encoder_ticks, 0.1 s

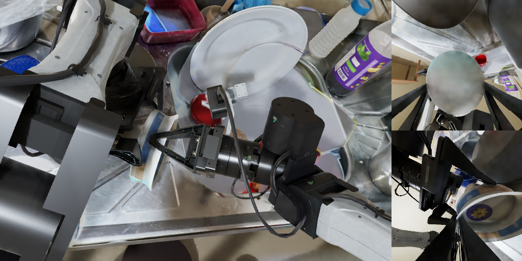R joints 14 66 26 11 -45 43, 270 -41 151, 43 83 -34, 23 -47 -85, 6. L joints -25 114 94 -69 40 -85, 298 -32 124, -27 -59 -76, 87 -49 6, 98. Camera 2 203 695, 42 -45 -79, -21 -89 40
2205,2803,2346,2169,1536,2540,6,1758,3349,3117,1262,2505,1081,98

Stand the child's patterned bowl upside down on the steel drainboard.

2204,2802,2348,2169,1533,2538,0,1751,3342,3098,1288,2512,1079,98
